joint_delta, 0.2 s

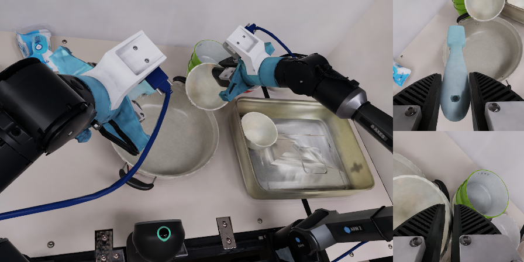R joints 22 80 -61 -1 32 -26, 376 -132 202, 64 26 -72, 65 -69 32, 9. L joints -50 54 -68 11 65 5, 206 122 309, 58 -40 -71, -72 -65 -23, 30. Camera -107 193 734, 48 -35 -80, -18 -94 30

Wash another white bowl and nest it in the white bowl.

R545515478485513463491 L456480505523519517470
